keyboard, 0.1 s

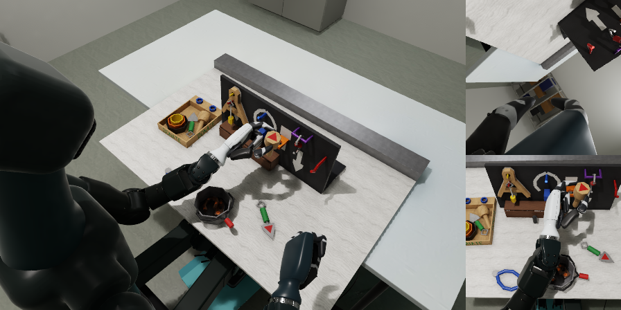R 185 687 307, 66 46 60, -35 -52 78, 21, tips -7 72 199, 0 111 197, -12 80 139, -35 88 135, -57 99 133. L 112 684 617, 93 -19 -32, 29 -20 94, 42, tips -17 75 181, -7 169 173, 5 111 123, 28 117 119, 51 127 115. Camera 942, 0 77 63, 100 0 0

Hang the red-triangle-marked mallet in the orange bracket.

R> z5 L> d3 r6 w10 k2 q3 l1 x42
